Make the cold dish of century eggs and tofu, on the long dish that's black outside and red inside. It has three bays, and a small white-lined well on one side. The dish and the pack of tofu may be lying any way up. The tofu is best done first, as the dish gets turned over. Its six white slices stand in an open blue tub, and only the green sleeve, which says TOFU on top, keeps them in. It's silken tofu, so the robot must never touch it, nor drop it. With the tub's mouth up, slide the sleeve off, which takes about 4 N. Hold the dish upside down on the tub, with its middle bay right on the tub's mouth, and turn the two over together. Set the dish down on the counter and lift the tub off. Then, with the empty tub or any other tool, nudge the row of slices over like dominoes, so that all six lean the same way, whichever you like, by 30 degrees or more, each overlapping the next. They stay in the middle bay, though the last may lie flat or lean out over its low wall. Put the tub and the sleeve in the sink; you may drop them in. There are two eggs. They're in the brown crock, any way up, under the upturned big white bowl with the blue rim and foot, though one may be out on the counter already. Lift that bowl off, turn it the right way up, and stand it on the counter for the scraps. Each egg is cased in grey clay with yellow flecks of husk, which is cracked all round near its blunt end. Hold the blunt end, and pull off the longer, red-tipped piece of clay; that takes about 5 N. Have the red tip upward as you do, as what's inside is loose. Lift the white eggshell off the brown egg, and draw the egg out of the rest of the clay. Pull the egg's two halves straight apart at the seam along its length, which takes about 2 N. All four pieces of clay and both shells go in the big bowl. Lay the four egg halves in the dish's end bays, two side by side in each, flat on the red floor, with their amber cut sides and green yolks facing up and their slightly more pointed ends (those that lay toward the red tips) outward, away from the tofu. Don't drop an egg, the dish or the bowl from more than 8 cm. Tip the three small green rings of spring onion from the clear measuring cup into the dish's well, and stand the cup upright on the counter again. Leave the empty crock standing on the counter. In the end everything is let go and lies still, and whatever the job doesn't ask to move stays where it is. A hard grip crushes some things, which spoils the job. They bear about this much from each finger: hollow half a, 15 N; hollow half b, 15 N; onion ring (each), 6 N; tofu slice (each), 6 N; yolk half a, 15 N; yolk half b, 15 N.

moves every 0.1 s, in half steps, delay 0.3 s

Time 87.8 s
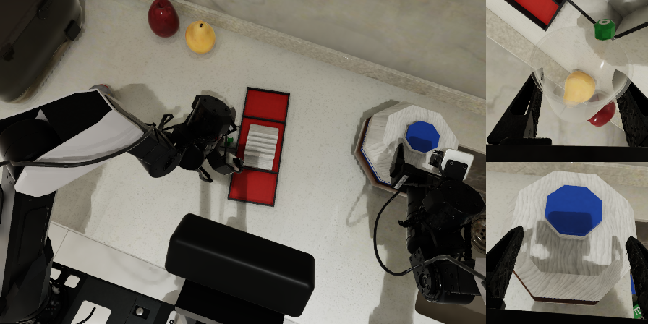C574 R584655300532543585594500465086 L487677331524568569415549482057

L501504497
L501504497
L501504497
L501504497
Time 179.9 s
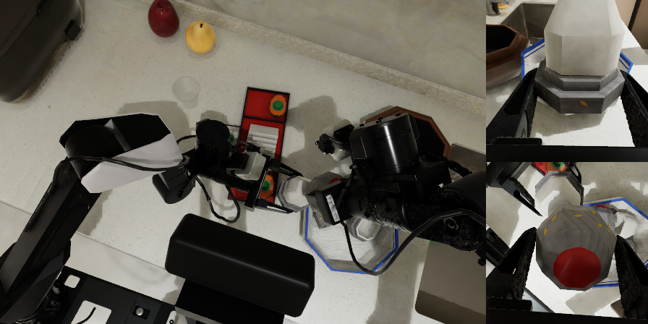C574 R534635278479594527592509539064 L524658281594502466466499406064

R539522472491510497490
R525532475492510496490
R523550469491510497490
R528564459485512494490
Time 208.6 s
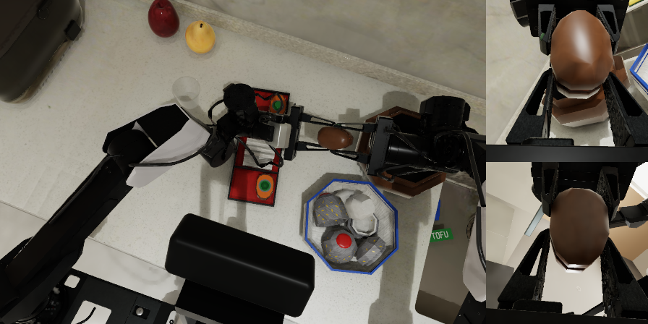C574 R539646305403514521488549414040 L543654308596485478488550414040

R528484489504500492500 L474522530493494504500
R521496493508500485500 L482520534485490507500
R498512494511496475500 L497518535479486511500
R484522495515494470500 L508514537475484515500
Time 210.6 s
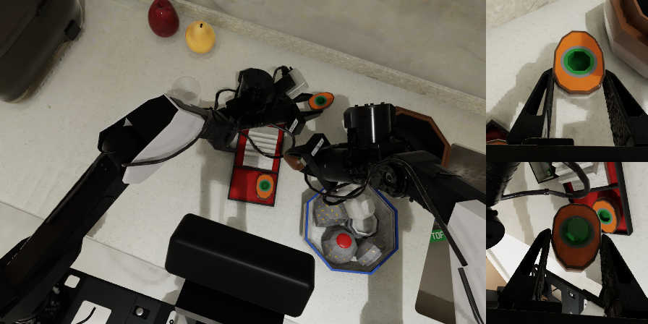C574 R522662299445579528560561448040 L541676336589535530538481410040

R460528494516490467500 L478508516482474516500
R459534491516488467500 L474506517484472516500
R459536491516488467500 L469504515485472518500
R460536488514490466500 L468504511485472518500
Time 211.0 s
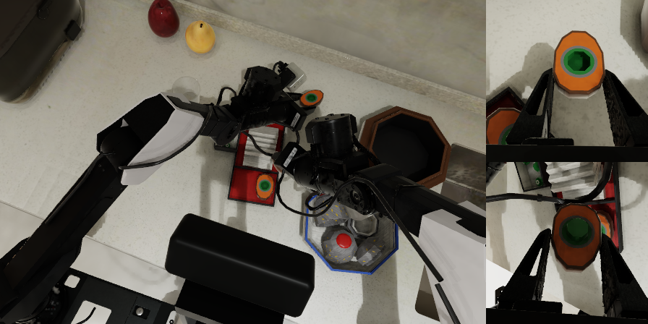C574 R516666298463585538576551459040 L536681340576551540558474422040

R459536491514490466500 L463498510489470516500
R459538491515490468500 L461496511491470518500
R459538491516490467500 L458494508492470520500
R460540488516490465500 L454492507492470520500
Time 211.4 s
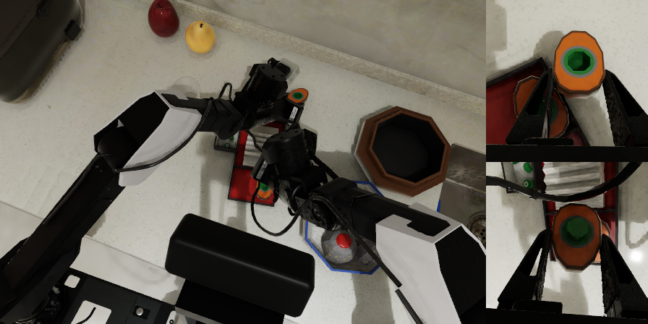C574 R510670298482587547588535469040 L529685343559565548576476440040

R460540488514490466500 L451494504494470519500
R465538489511490471500 L451492504496472518500
R473532490506494481500 L468492500496482514500
R482522496504496488500 L474492498499488511500
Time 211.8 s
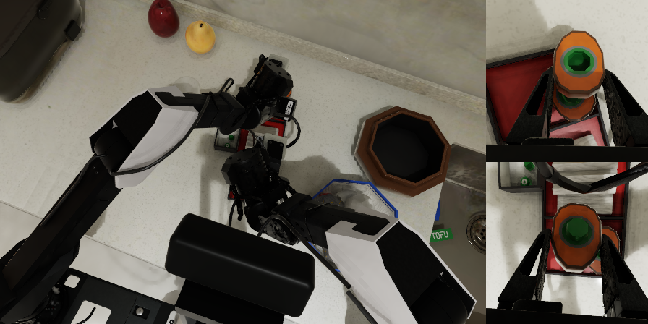C574 R504675297500582557596516477040 L520684345538575554590484460040

R487514500503498491500 L477490499501488508500
R491506503504498492500 L478488499501488508500
R492506503504498494500 L483488499500490506500
R494506502 L487490500499492504500
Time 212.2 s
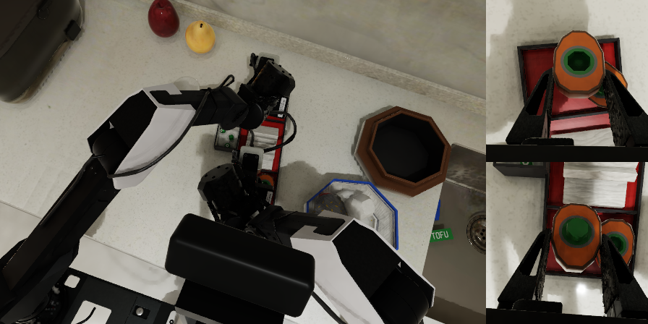C574 R500680295508579561598504482040 L513684345522579557596493473040

R496508499501500497500 L492490503501494504500
R497506499 L492488503503494503500
R497504499 L490490501501494504500
L487492500499494504500
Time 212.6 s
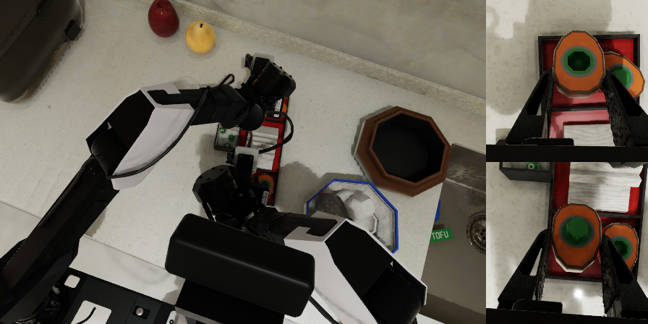C574 R499680296510577563598502482040 L509683344514580558598498479040

L492490503
L499492503
L501492502
L501492502
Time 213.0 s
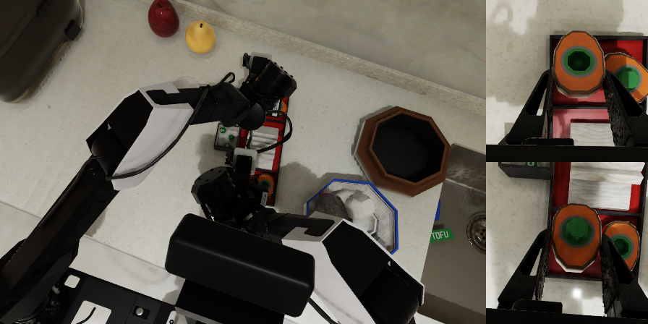C574 R499681295510577563598502482040 L507682344510581558598501483040

L501494502
L501494502
L501494502
L501496502
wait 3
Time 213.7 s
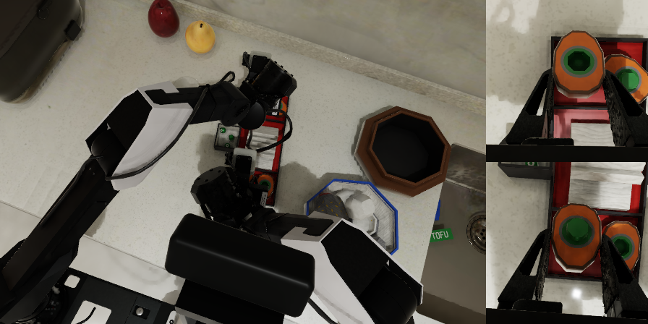C574 R499681296510577563598501482040 L506682345509580559599501483040

R500506500501500497500
R500510500
R497520499504498499500
R499528498506498498500
R503530495
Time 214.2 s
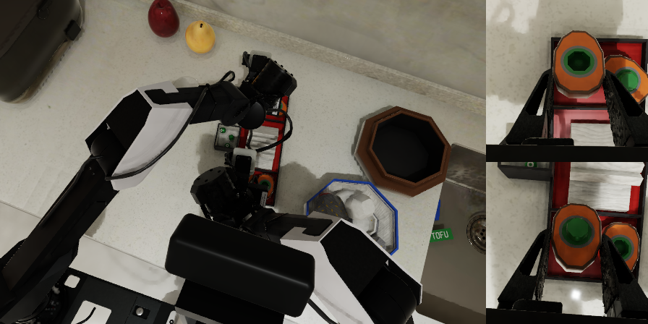C574 R499681296511576564598501482040 L507682345510580559599500483040

R504530492
R505522496
R506514498
R506510498499500498514
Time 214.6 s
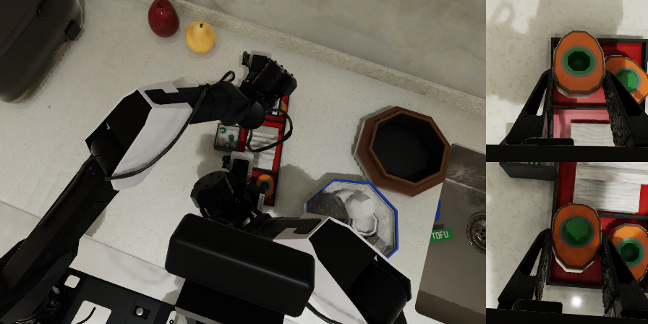C574 R498684296510574567599501483040 L507681345510580559599500483040

R506506498499500498507
R506506498
R508506497
R508506497
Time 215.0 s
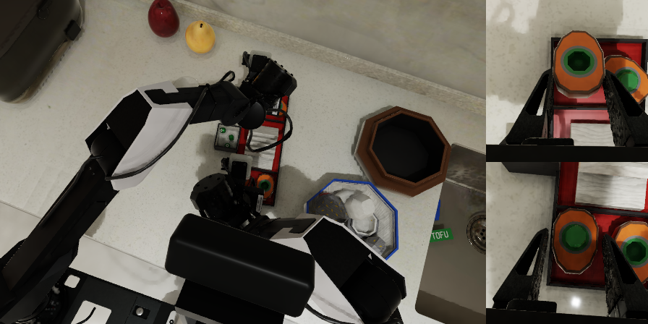C574 R497686296510574567599501484047 L507681345510580559599500483040

R506506498
R504502501
R502500499 L492490501
L484482501
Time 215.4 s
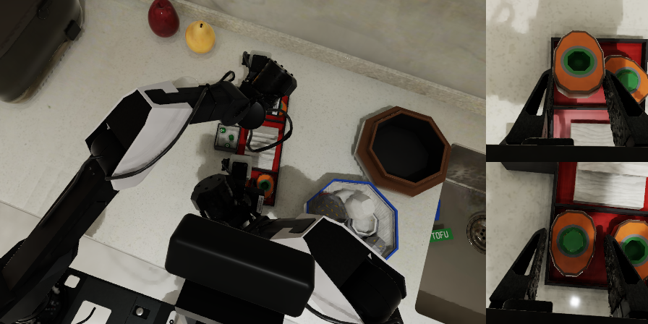C574 R498686296511574566599501484047 L507681345510580559599500483040

R499492496 L464462506
R498484494 L449452506
R498486494 L458460508
R498478494 L453464510
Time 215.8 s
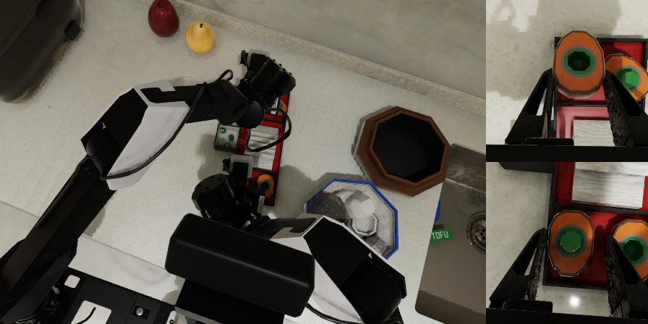C574 R498687296511574566599500484047 L505679344510581559599501483040

R495470491 L442470509
R493468492 L439474508
R494452496 L437474513
R497440497503496503500 L432484510
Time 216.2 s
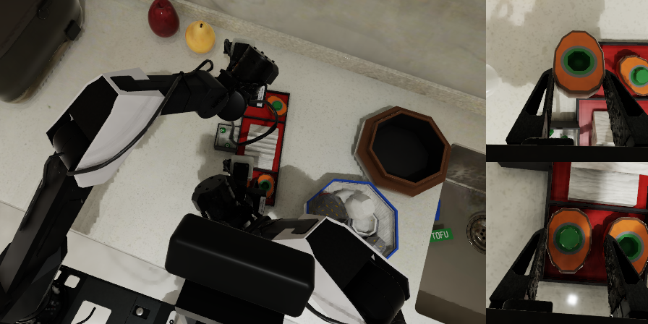C574 R499685295512575566599499484047 L497672345510580559598500483040

R503428520504488505500 L443494506
R511426540504480505500 L461498504
R527444561505476503500 L486502503
R535458575506474504500 L496502499
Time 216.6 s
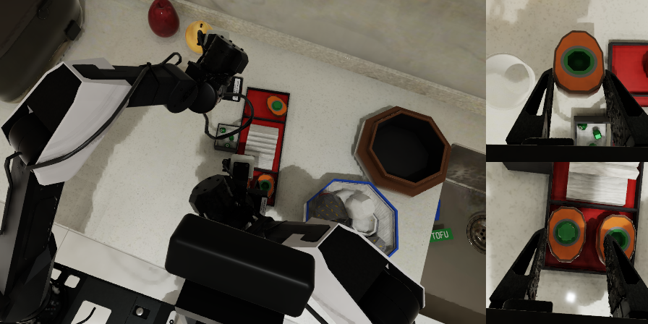C574 R499679293510575566599498486047 L485668347510580559599500483040

R534472563504482505500
R536480564505482503504
R532486570504474501500
R531490561503482501500
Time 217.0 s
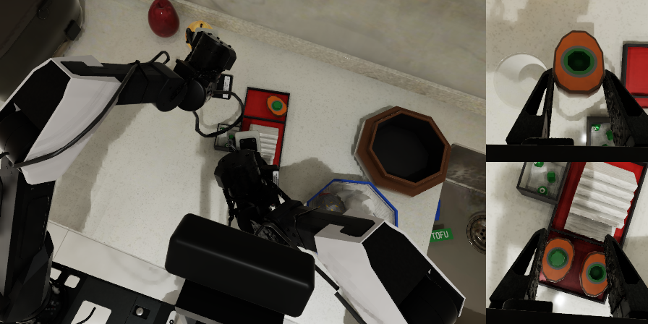C574 R502671303496575566600499506047 L481668348509580559599501484040

R534498563503482501500
R532510563501472502500
R532514557500480500500
R536520558500482500500
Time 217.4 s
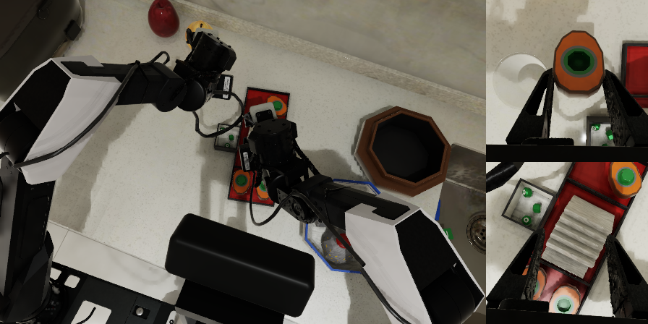C574 R507668315484573567597500523050 L481668348509580559599500484040

R528526560500474500500
R530526559500480500500
R530532551500484500500
R520534540500484500500
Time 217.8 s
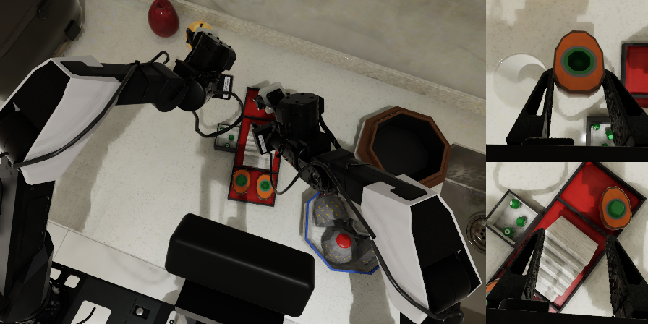C574 R511670325471572563591500542050 L481668348510580559599500484040

R517532532499488498500
R515528525497490499500
R509520520498492501500
R508514516500494500500
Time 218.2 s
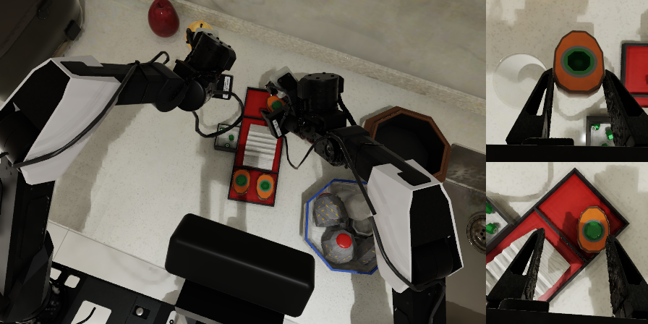C574 R516674335463572559585500553050 L481668348510580559599500483040

R504514513
R504512511500496500500
R504512511500494500500
R506512513500494500500
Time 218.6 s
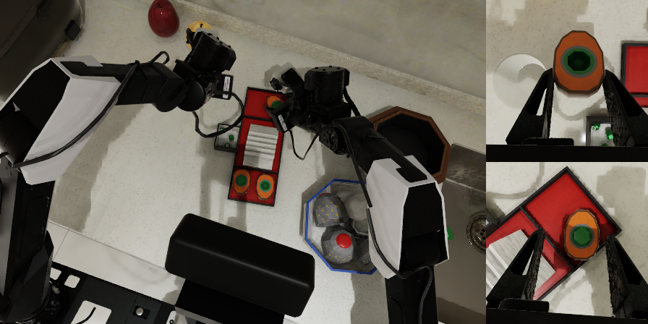C574 R518677338460572557582499558050 L481668348510580559599500483040

R506512513498494501500
R504510507
R501508504
R498506501
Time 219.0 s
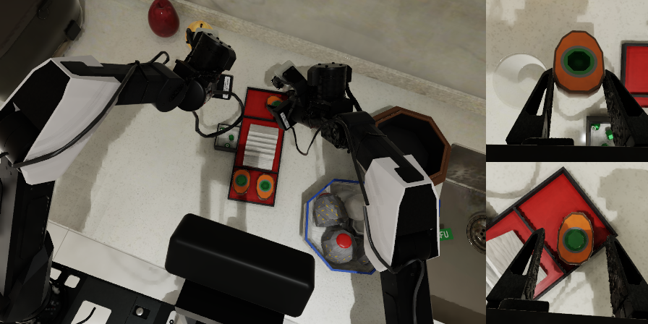C574 R519678340458572555579499561050 L481668348510580559599500483040

hold
hold
hold
hold
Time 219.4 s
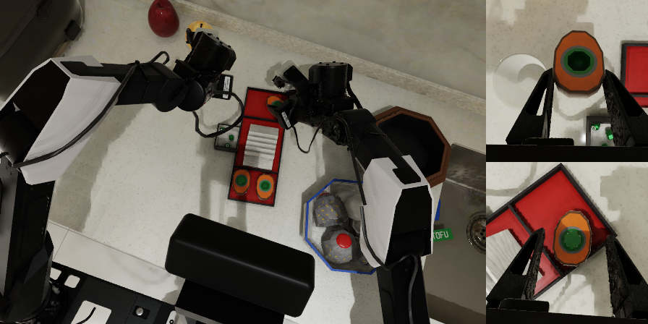C574 R519680341457573554579500562050 L481668348510580559599500483040

hold
hold
hold
R498504501
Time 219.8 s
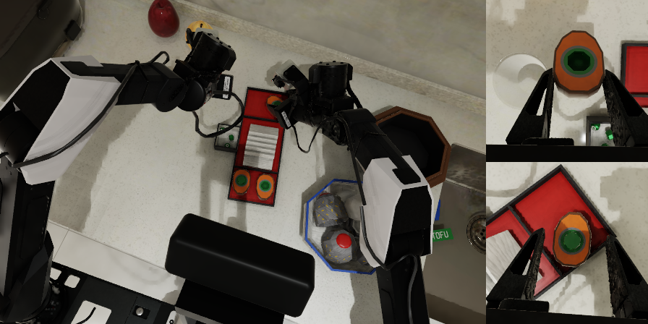C574 R519680341457572554579500562050 L481668348510580559599500483040

R498506501501502502500
R496516501499502503500
R496522501497502503500
R494528502496502506500
R496530501495502504500
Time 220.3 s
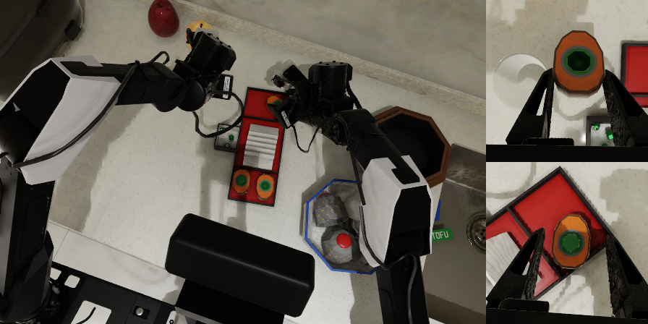C574 R519680341457572555579500562050 L481668348510580559599500483040

R501526502
R501522502
R501518502499502503500
R500514500
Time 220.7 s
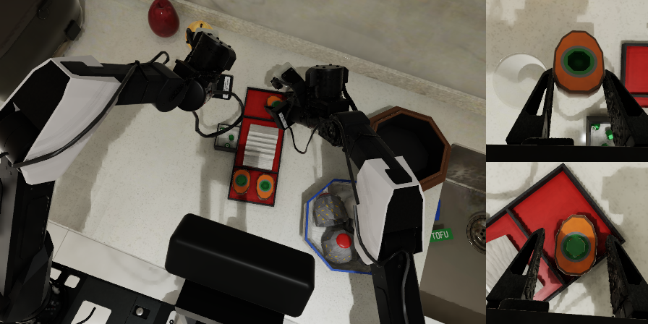C574 R518684342456572554579503561050 L481668348510580559599500483040

R503510501
R502508499
R502506499
R503504501
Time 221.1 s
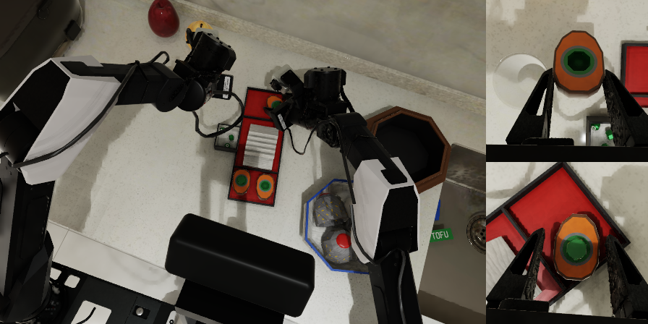C574 R517686342455572554579504561050 L481668348510580559599500483040

R504504501498500501495
R504504501498500501495
R504502501500502500494
R502502499500502500494
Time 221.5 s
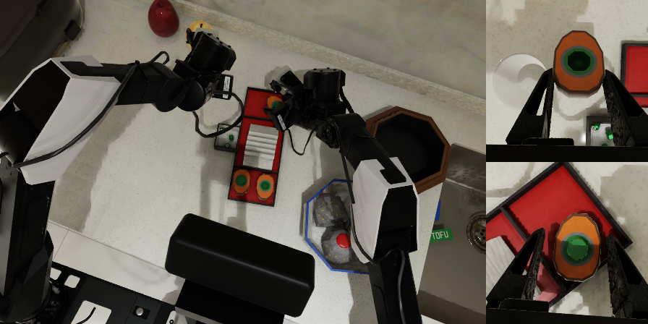C574 R517687342455572553579504561050 L481668348510580559599500483040

R499500498498500501494
R498494501500500500494
R499496503502500499494
R498498501500500500495
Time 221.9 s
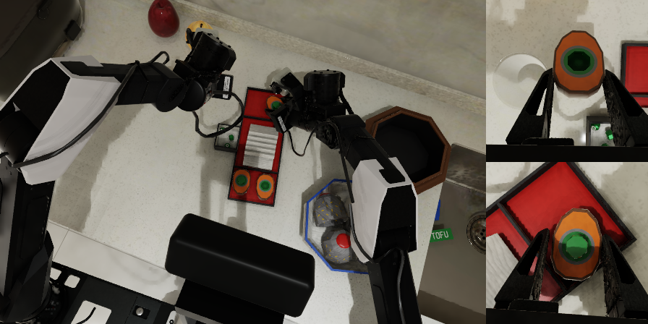C574 R518689342455572552579505561042 L481668348510580559599500483040

R498500501500500500495
R500500500500500500507
hold
hold
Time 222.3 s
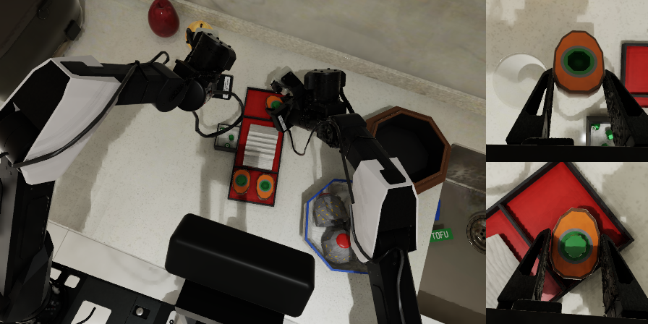C574 R518688342455572553579505561040 L481668348510580559599500483040

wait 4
R500500500
R500496500
R500494500500504500500
R500492500500512500500
R500490500500518500500
R498488501502524499500
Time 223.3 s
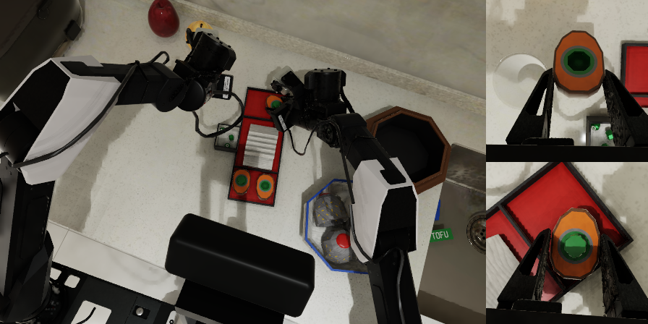C574 R518688342455572553579505560040 L481668348510580559599500483040

R498488501502528499500
R497490499502530499500
R497490499502530499500
R496490499501530502500
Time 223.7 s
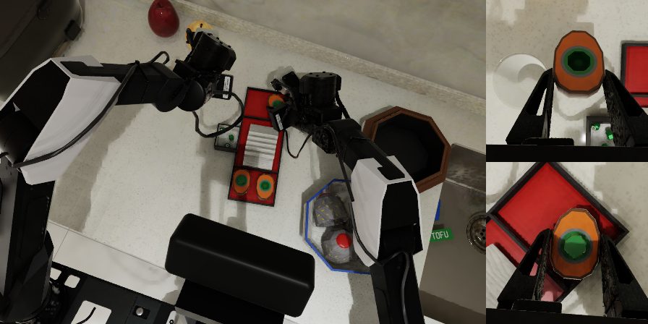C574 R519688342464572559588505547040 L481668348510580559599500483040

R494490500501528502500
R494490500502528499500
R494492500502530499500
R491494499503530501500
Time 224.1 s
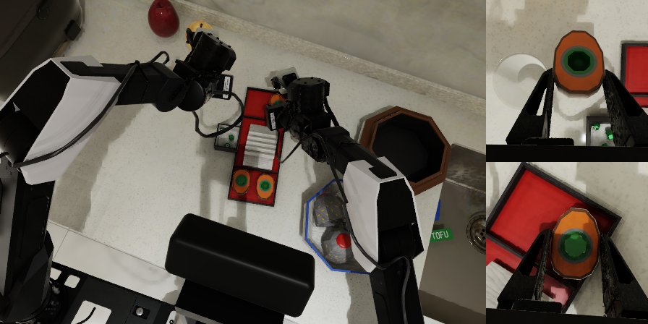C574 R520688342479573565597505526040 L481668348510580559599500483040

R491496499503528501500
R492498501500526500500
R492500501500526500500
R492502501500518500500
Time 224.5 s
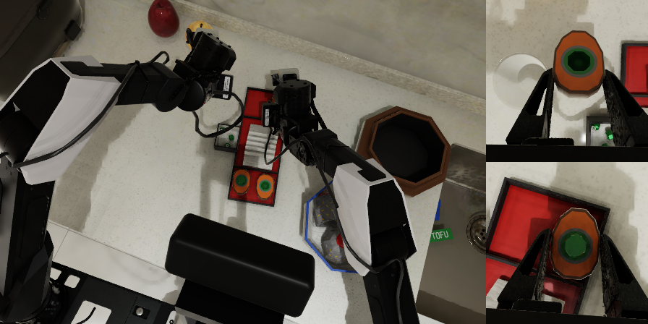C574 R520687342495572569600505503040 L481668348510580559599500483040

R491506499500510500500
R493504498
R496502499
R496498499
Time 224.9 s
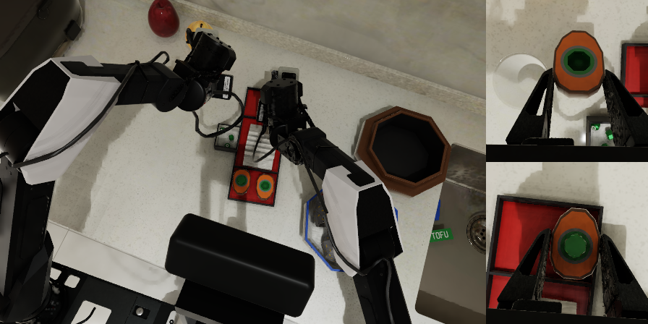C574 R520686343506572570599505486040 L481668348510580559599500483040

hold
hold
hold
hold
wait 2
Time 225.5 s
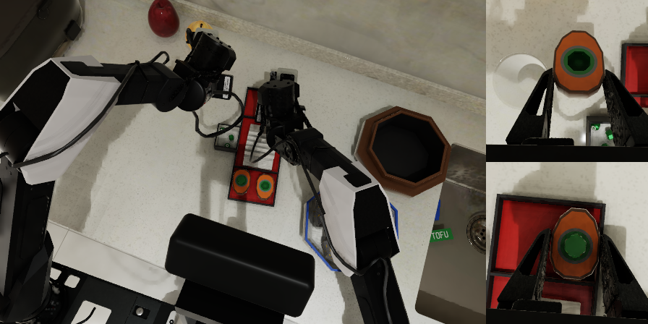C574 R519687342507572569599505485040 L481668348510580559599500483040

hold
R500502500
R500504500
R501506502
R500508500
R500508500497500499514
R502506499497500499507
R500504500
R501506497
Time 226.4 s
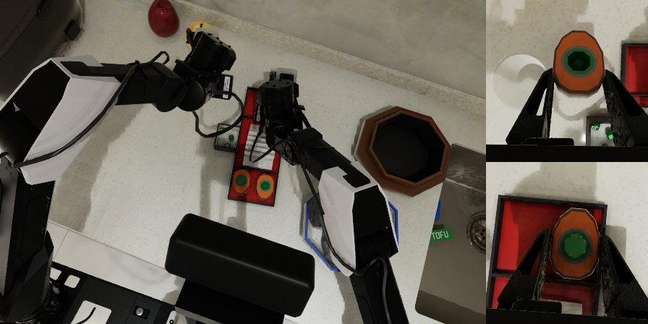C574 R519687343507572569599505485043 L481668348510580559599500483040

R501500497
R501492497
R501482496
R499476492
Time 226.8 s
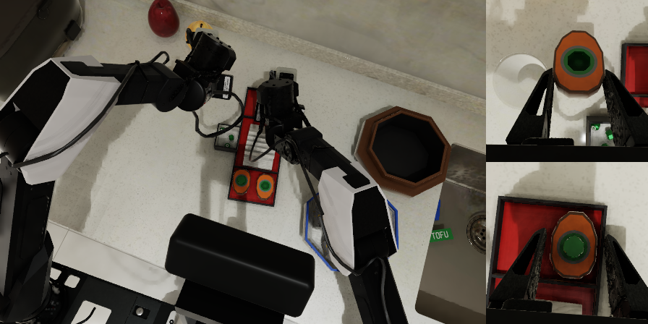C574 R519687343507572569599505485048 L481668348510580559599500483040

R499458492
R499446492
R505432490
R511422488
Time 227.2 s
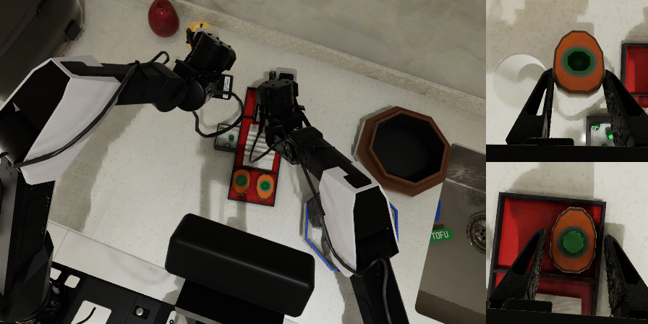C574 R519685342507573568599504485048 L481668348510580559599500483040

R528420484 L515506501
R544422481 L528512501
R545434483 L530518501
R555438482 L543526496
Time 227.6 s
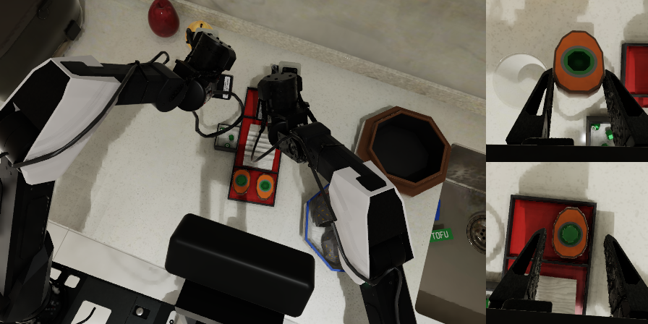C574 R520676339507573568599504485048 L481668348510580559599500483040

R561444475 L555530494
R566446470 L565534493
R547454482 L542526494
R539458485 L535524492
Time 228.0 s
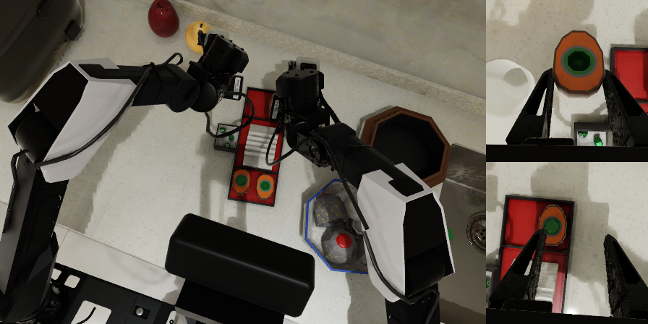C574 R527666334507573568599504485048 L488671348510580559599500484040

R534468480 L535520492
R537476477 L540520493
R532476483 L534522489
R527476487 L527518491
